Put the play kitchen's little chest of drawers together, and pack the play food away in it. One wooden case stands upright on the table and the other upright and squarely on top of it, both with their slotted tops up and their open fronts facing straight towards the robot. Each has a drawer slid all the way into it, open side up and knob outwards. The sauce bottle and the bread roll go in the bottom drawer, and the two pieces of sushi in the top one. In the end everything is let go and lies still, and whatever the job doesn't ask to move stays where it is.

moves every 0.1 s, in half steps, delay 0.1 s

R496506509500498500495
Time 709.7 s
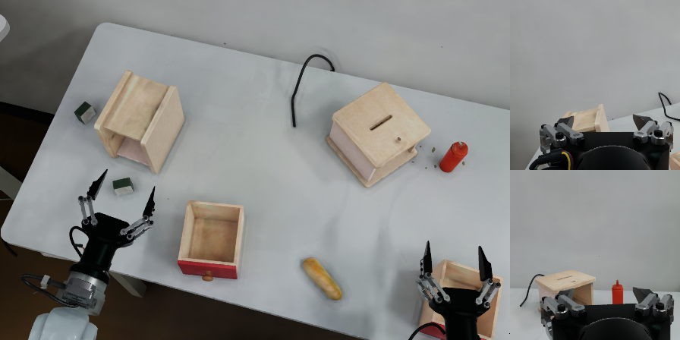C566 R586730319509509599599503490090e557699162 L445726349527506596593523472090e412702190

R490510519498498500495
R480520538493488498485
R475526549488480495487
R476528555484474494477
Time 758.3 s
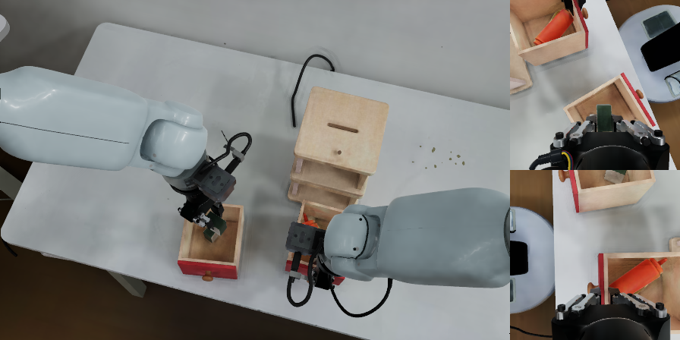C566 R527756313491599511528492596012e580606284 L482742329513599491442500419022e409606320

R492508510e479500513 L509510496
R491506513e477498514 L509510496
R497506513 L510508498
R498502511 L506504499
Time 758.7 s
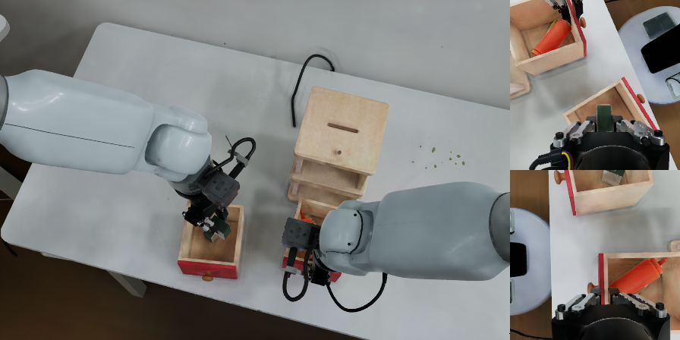C566 R526757315491599511528492596012e577606286 L484744328513599491441500419022e411608321

hold
hold
hold
R501502512
R502504524502498500490
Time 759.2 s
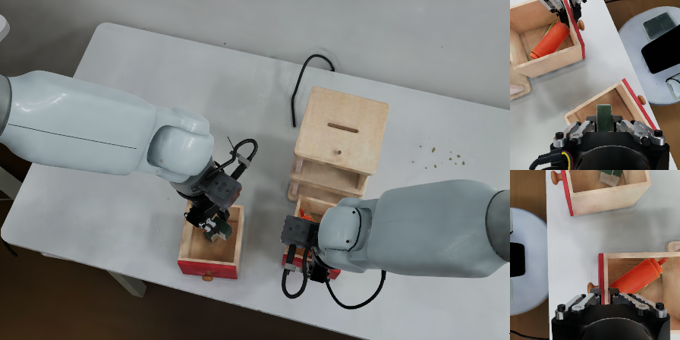C566 R526757315491599511528492596012e577607287 L484744328513599491441500419022e411608321

R506506532
R507506527
R505504519498504500490
R499500513496506501490
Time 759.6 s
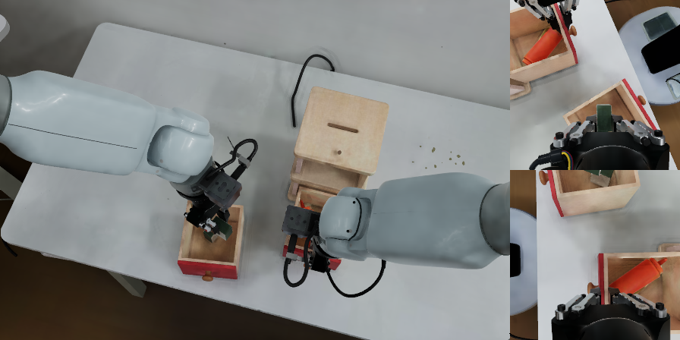C566 R527758321491599511528492596012e575607288 L485744328513599491441500419022e411608321

R493494512494508501508
R492492516492510502500
R491492521492508502500
R493494522496506501500
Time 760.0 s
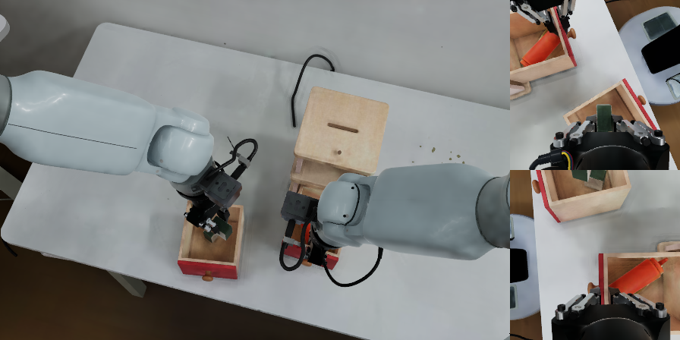C566 R525757322490599505534499594013e574608288 L485744328513599491441500419022e411608321

R491496521
R492496516500502500500
R497498511500498502500
R502498510500494502500
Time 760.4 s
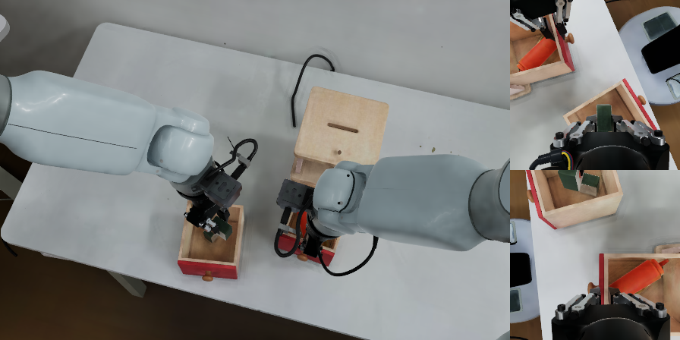C566 R523756324489599504535500594013e573608289 L485744328513599491441500419022e411608321

R511498510500494500500
R515498511500494500500
R517498512
R518498514501494498500
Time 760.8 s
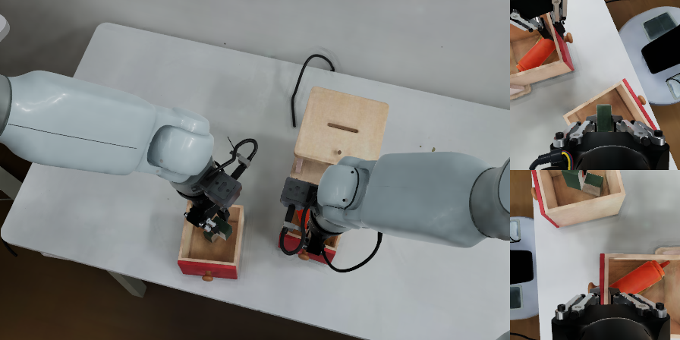C566 R524756324488599502531502595014e573608289 L485744328513599491441500419022e411608321

R518496516501494498500
R516496517e513504495
R512498514e513504495
R507498511
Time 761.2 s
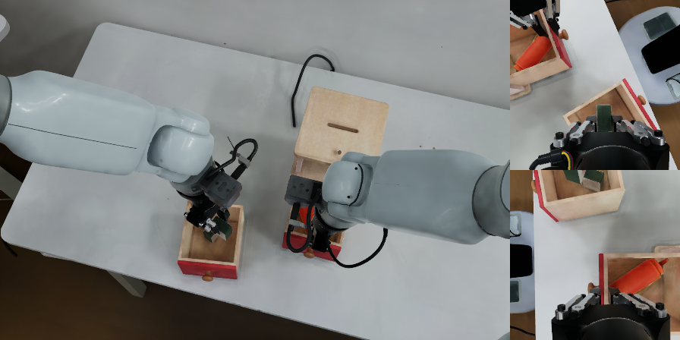C566 R526756326489599502528502596013e574608288 L485744328513599491441500419022e411608321

R505500505
R505500505
R505500505
R505500505
R505500505
R505500503
R503500503
R503500503
R503500503
R502500501
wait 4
R504502509500498500500
R506502517
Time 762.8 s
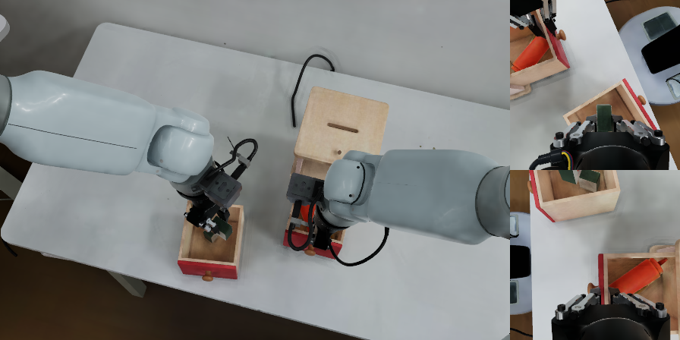C566 R527756327489599502528501596013e574608288 L485744328513599491441500419022e411608321

R508502523502498500500
R505502521
R504502526
R506500532e507516502
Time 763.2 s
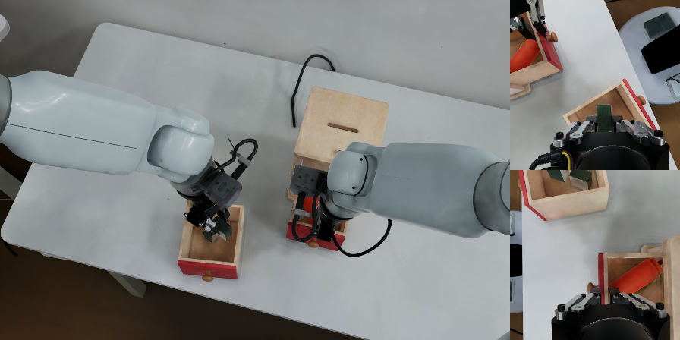C566 R529756331489599502528501596013e574609289 L485744328513599491441500419022e411608321

R508500533e510518500
R503500528
R499500513500502502514
R495500503500500502513
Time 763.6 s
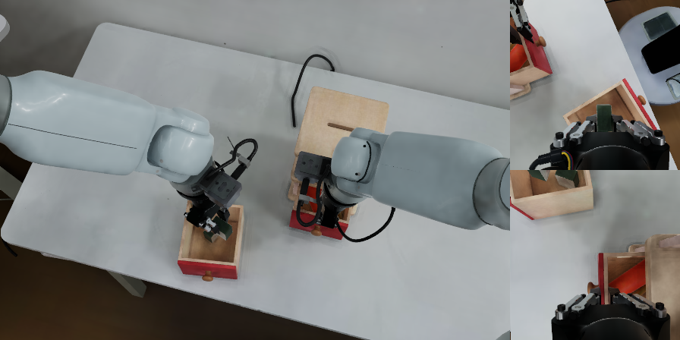C566 R531756337490599504528499596015e574611289 L485744328513599491441500419022e411608321

R493500496499500502510
R492500492
R492502492
R490502492
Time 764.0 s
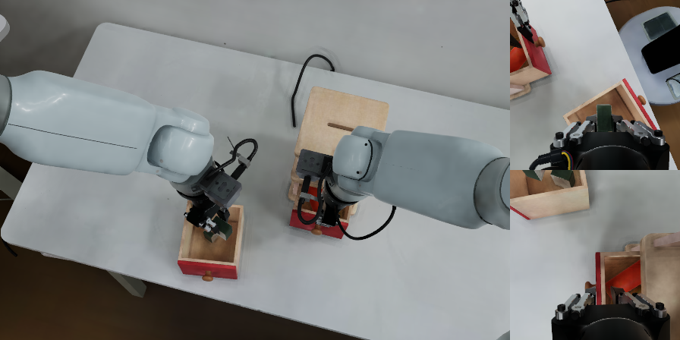C566 R531756337489599504528499596025e575611289 L485744328513599491441500419022e411608321

R492500494
R495500495
R495500497
R498488499
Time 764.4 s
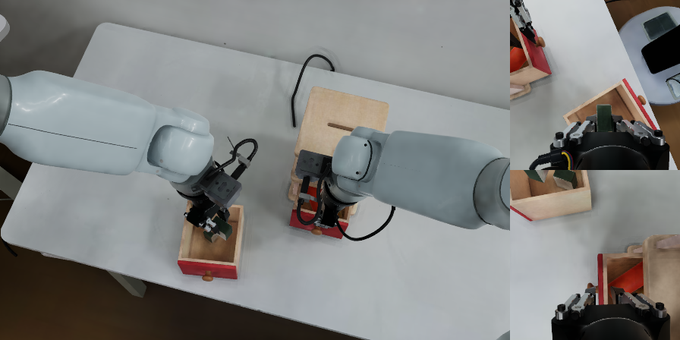C566 R530756337489599503528500596025e575611289 L485744328513599491441500419022e411608321

R498474499
R500452500504498499500
R502438500506498499500
R501456496521498501492 Le508494500
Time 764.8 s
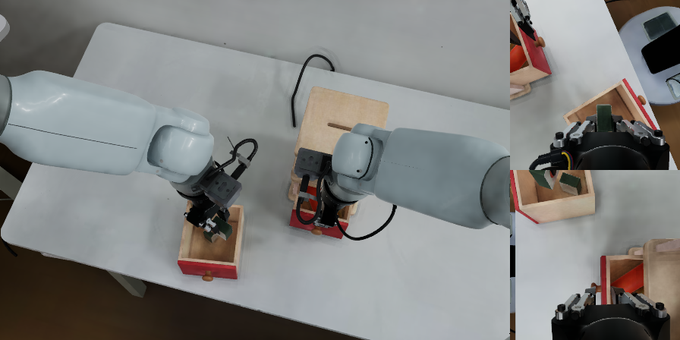C566 R530749335489599504527499596025e577607286 L485744328513599491441500419022e411608321

R499478494536496504492 Le510494500
R497496472536494504488
R501502471536494504492
R501510471536494504492 L499512502498502500490
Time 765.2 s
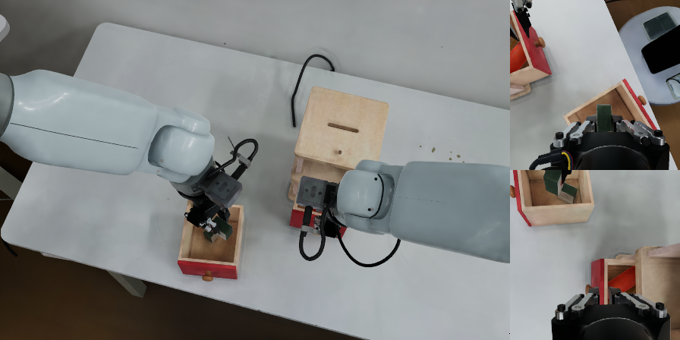C566 R529745335486594532523472593013e585605281 L485744328513599491441500419022e412608321

R503518468536496504495 L499526502
R502526467534496504495 L498548500
R504532464532496503500 L500562498
R507536469533494502496 L497572497
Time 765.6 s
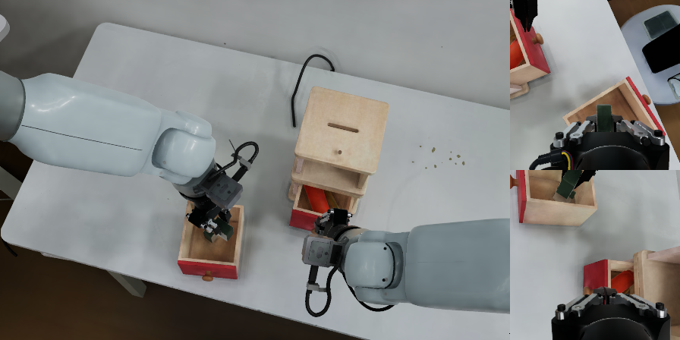C566 R529748333483581556521447582002e592614278 L485752329514599490441500420022e414613323

R506538474534494504500 L497574497e510560514
R511542479532496503500 L497566497e507558511
R513544486533496502500 L501558496
R517536510521498501500 L502542500
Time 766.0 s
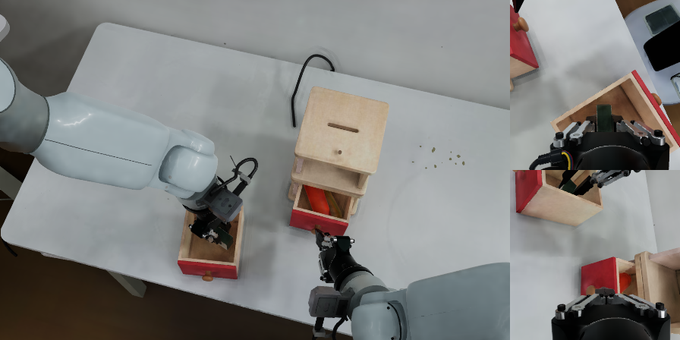C566 R529752332478561576519426565000e595628278 L484765329513599490441500419022e416622325

R523534525506500499500 L503528497
R521508552e505506495 L502514500500500500514
R515500554e505498495 L502506500500500500512
R521494559 L502502500500500500510
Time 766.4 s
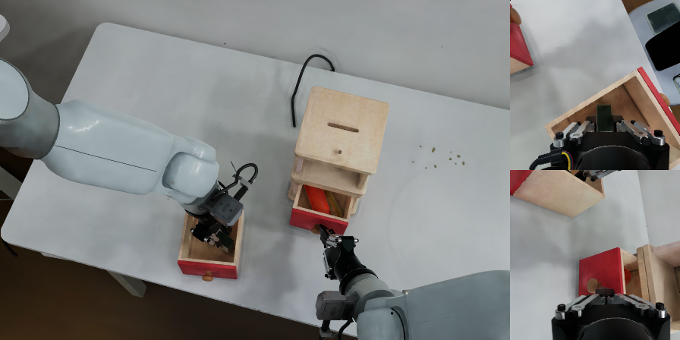C566 R532757337477561576519426565000e595634278 L484769329513599490441500419031e418626326

R526492564
R526488564
R523488558
R518490549 L500488498
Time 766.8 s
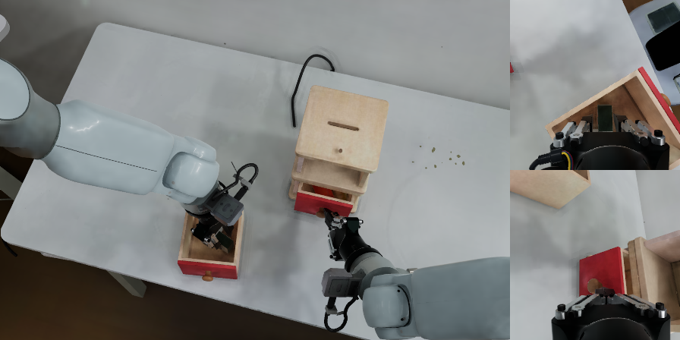C566 R535757346477561576519426564000e594633278 L485769329513599490441500419033e418625326

R514490540 L500476498
R512492534e505500497 L498454500
R510492531e505500495 L500438500
R511494520 L502428501
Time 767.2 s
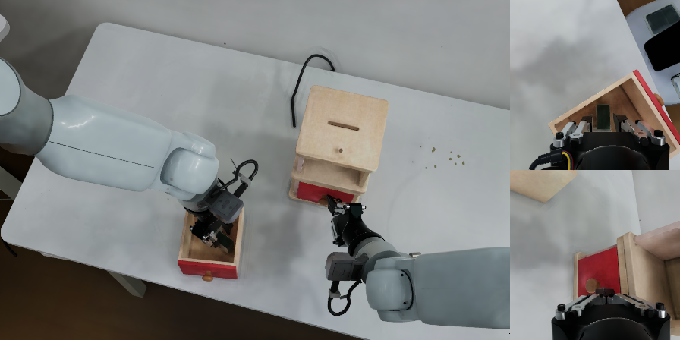C566 R537756352477560577519425564000e594632278 L484761329513599490441499419033e415621325

R509498510 L502426500e466460486
R503494495 L500428498502498500500e461464483
R500490482 L501428496501494498500
R492484459 L491442482499480494500
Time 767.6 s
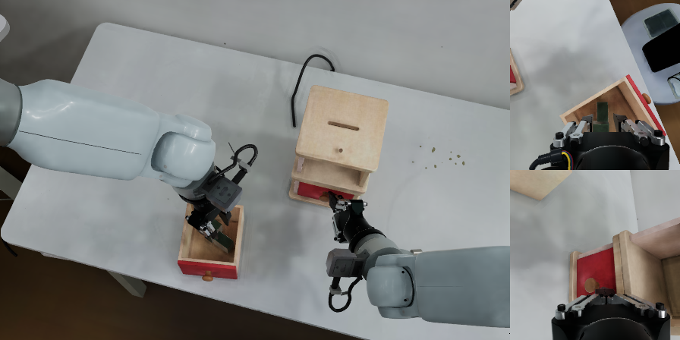C566 R537755351478559577519425563000e595632277 L484747328513599491443500418033e408614321

R486480444 L479460472499468494500
R498470441500498500523 L469478458497464495500
R509464444500498500523 L472486453496466493500
R518474471500502500519e527484469 L482492469497480495500e473484484
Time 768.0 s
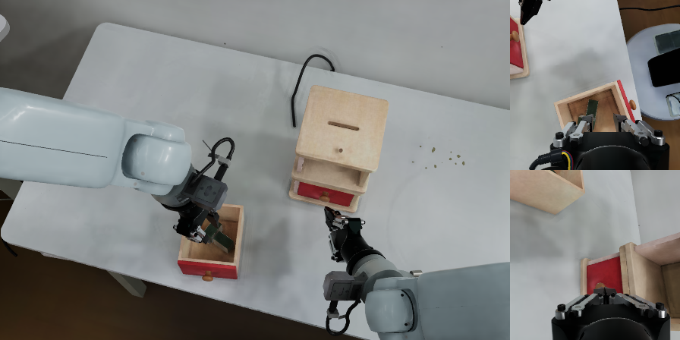C566 R535750340477559577518425563018e599629274 L479742323519598494465501406033e397611317

R523476484500502500540e529482466 L487496472497484497500e491476488
R531470490502502500540 L481494480500480498500
R534470490502500500536 L477498473498480499500
R527478491500500500517 L485498479500486498500e493480489
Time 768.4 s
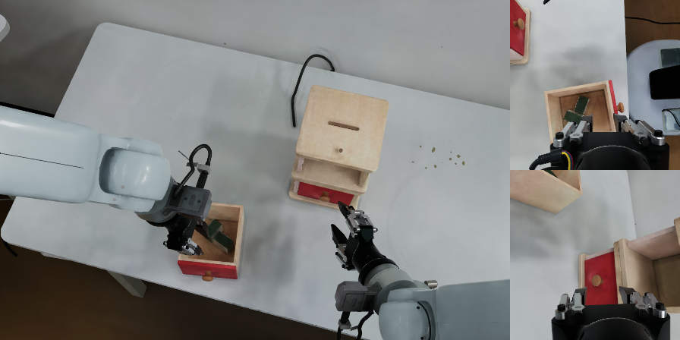C566 R539745337477559577519425563062e603625268 L476741319522597496478500402033e392610314

R523482494500502498509 L494504483500490498500e514472499
R517484496 L493508487500494500500
R516486496 L493510489498494499500
R514488497 L497510488498494499500e517484504
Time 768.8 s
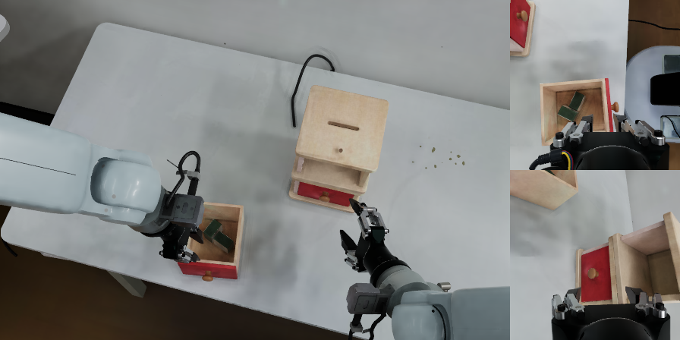C566 R543743336478560577519425564070e605621265 L475742316524597497484500401033e392607314

R513488495 L496510491500494498500e528476505
R513488495 L494508493500496500500
R514490497 L494508491
R508492500 L499504494
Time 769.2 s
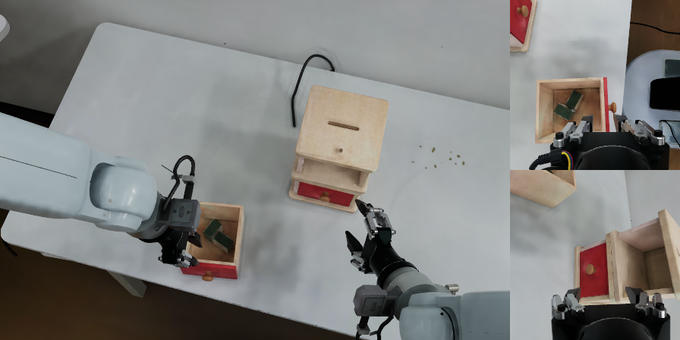C566 R545741335478560577519425564070e606619263 L475744315525597497488500401033e395605314

R504496501 L499502494e511490503
L499500496e511490502
hold
hold
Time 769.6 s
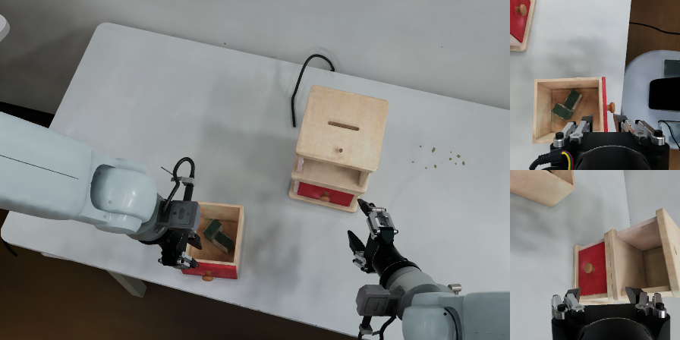C566 R545740335478560577519425563070e607619263 L474745315525597497488500401033e396605315

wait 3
L502512500500498500500
L506522499
R494488501 L511540495
R490476502 L516550498500498500500e544528526
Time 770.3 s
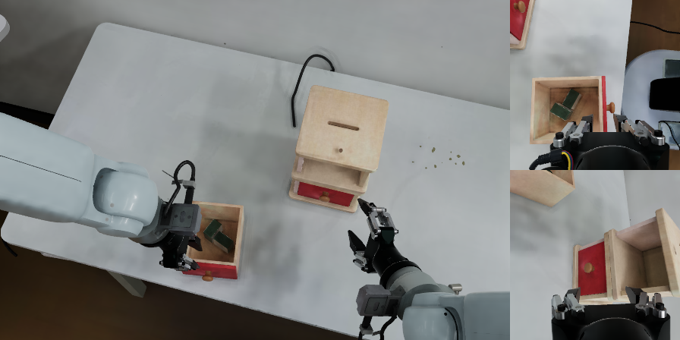C566 R545740335478560577519425564070e607617262 L475748314525597497489500401033e398607316

R483456506497500503492 L514550497e545526526
R478442512495500503492 L508544498
R476428520493498504487 L506534499500500500495
R474426521491498504491 L506524499500500500495
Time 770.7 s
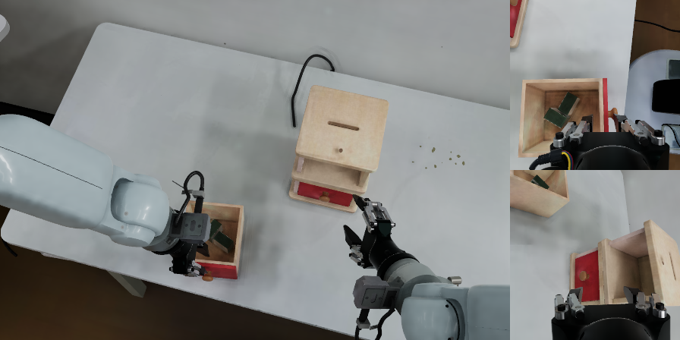C566 R541731335476564573520430568061e607610259 L477757314525597498490500401032e404612320

R474422529489498507486e504448464 L506512501500500500468
R472426529487498507490e504456464 L505504503500500500471
R478426538489500507484 L504500501500500500482e513492503
R477428543489498507489 L502500501500500500488e515492503
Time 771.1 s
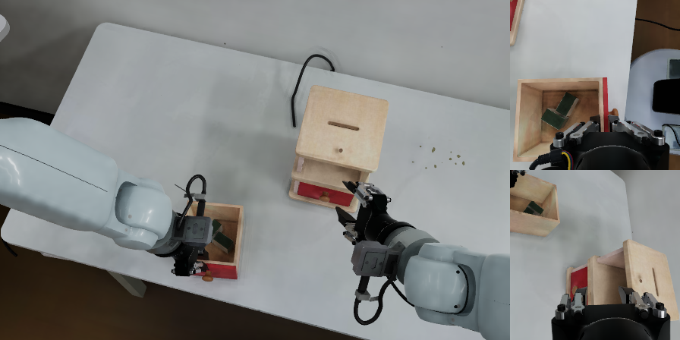C566 R536719338472571565522439576045e606600254 L478758314524597497490500400012e405613321

R480434554491498506482 L502490501500500500488
R484438562491498506487 L502478501500500498488
R488452567487498505481 L510456500
R493460574487500505487 L516442500502502500490
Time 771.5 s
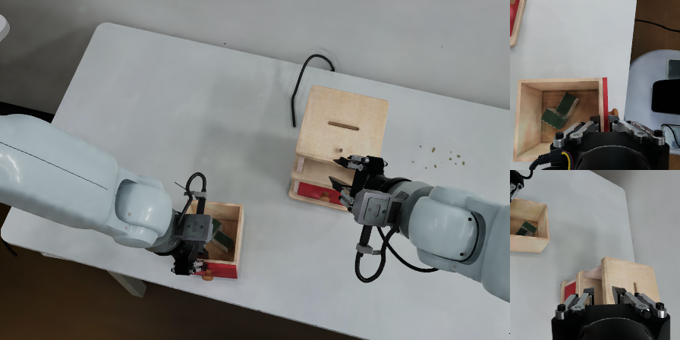C566 R532708348467575556524449583025e603594255 L478755314524597497490500400012e406610320

R499472579489498505485e480504536 L535440500504504499490
R503484580489498507490e481516540 L547444499503506497490
R509498578487500507492 L559454496503508497490e547460499
R513504577485500506500 L561460497504506499490e560460502
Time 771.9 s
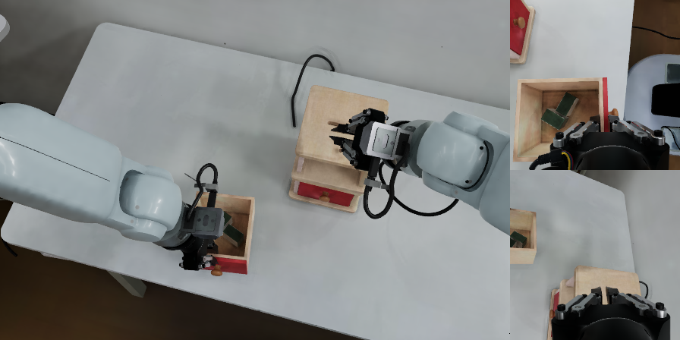C566 R532705362462579548525458587007e599595262 L485744313525597498487501401012e409603319

R519508576485498506494 L565464498504508499490
R522510575485498506500e476542553 L564464499504508499490
R528516571485500506500e478550553 L566466500504506499490
R528518571487500507500 L566466500506506499490e558470494
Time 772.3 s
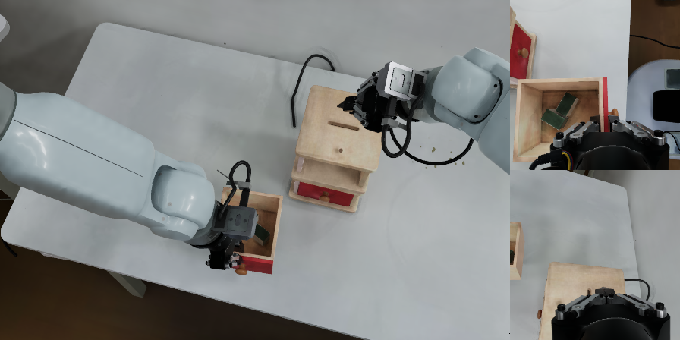C566 R537706375457582538525470592000e593601272 L498738312525597499483503402012e420598319

R531524567487500505500 L566466502506506499490e560468492
R533526566489500505500 L566464502506508499490
R529536559493500504500 L566464502503508497490
R526544547 L564466501503506497490
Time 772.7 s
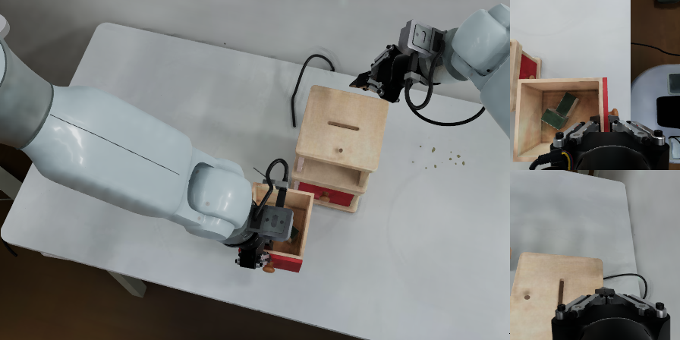C566 R544710387454583531525478594000e587610281 L510732311525597500478506403012e429594318

R512536526 L540478505
R500530510 L536484506504502499490
R494526501 L537486507502502500490
R496528499 L541484507
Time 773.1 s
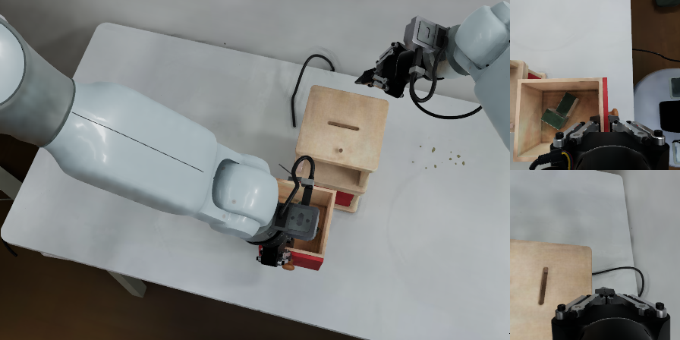C566 R546716390454583531525479595000e585617284 L518728312526597501476508403012e434593317

R498522499e504522501 L531488507502502500490
R497516497e506518499 L523496509
R498508499 L519500510
R499508496 L515504511
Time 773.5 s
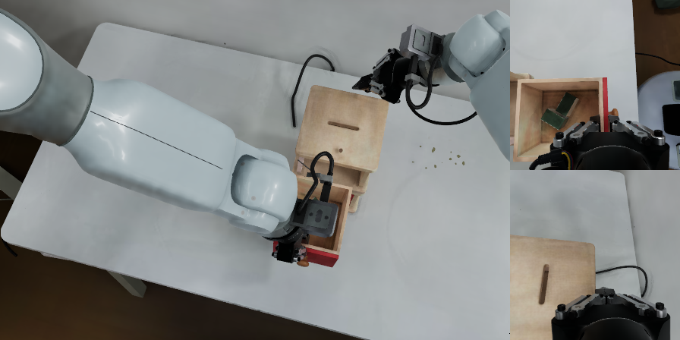C566 R545719389454583531525479595000e585619284 L522727313526597502475508403012e438593317

R497508497 L515504509
R497508495 L515504509
R499508496 L515502511
R499508496 L512502507
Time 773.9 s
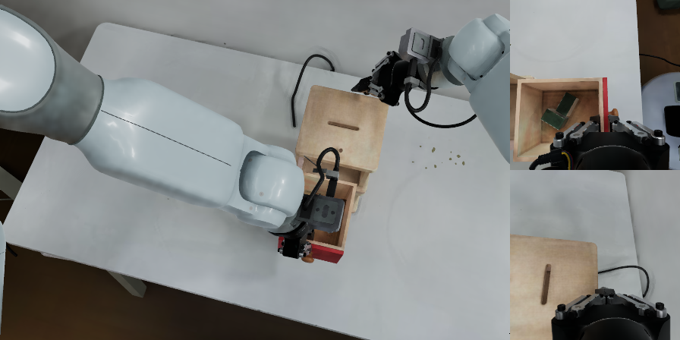C566 R545720389454583531525479595000e586619284 L524728315526597502475508403012e439594318

R500506498 L507500504
R500504498
R502504500
R502504500
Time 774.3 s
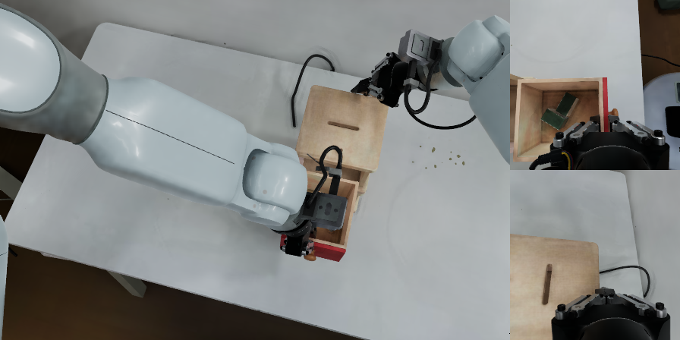C566 R545720388454583531525479594000e586619284 L525728316526597502475508403012e440594318

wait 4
L505500511502502500490
L508502523
L507504529
L505508528
L504506517498496500490
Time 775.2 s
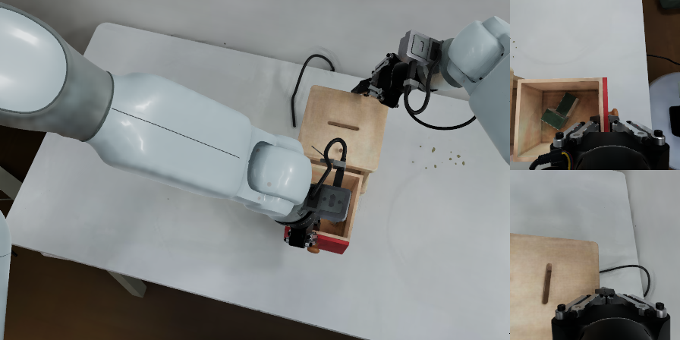C566 R545720388454583531525479594000e586620284 L527728320526596502474509404012e441594318

L507502511496494501490
L510498506492490502508
L515492511490488502500
L515492513492490502500
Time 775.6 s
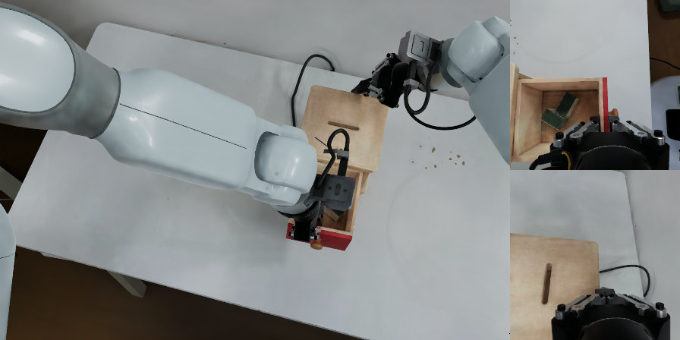C566 R545720388454583531525479594000e586620284 L529728322525597499480504402012e443596318

L515494511494494501500
L515496503
L515498501
L508500500498502500500
